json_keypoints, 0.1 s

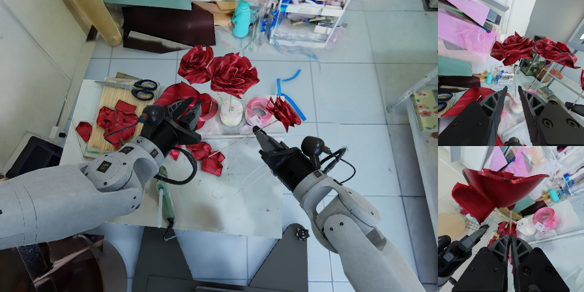R 512 -23 141, 72 61 -31, 20 -62 -75, 2. L 562 126 158, 86 -41 -30, -32 -90 30, 27. Camera 269 41 734, 32 3 -95, 11 -99 1
{"right": {"points": [425.6, -97.1, 178.9, 510.3, -16.7, 149.4, 514.7, -30.2, 133.2]}, "left": {"points": [459.0, 175.1, 194.5, 554.6, 104.7, 165.1, 569.9, 147.3, 151.1]}}

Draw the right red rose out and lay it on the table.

{"right": {"points": [411.5, -87.8, 170.4, 498.0, -12.8, 133.0, 499.1, -24.8, 117.0]}, "left": {"points": [451.3, 189.6, 199.3, 545.1, 114.8, 175.4, 562.6, 156.9, 160.4]}}
